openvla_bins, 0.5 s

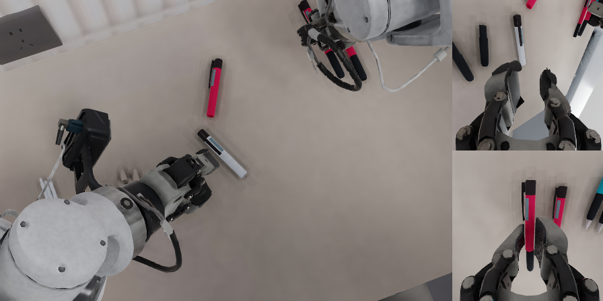R 125 -153 792, -14 -2 99, 92 -38 12, 11. L -28 22 702, 50 -31 81, 51 -64 -57, 21. Camera 745, 0 -31 -95

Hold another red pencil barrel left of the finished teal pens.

129 131 139 127 130 131 0 108 145 128 89 81 135 47
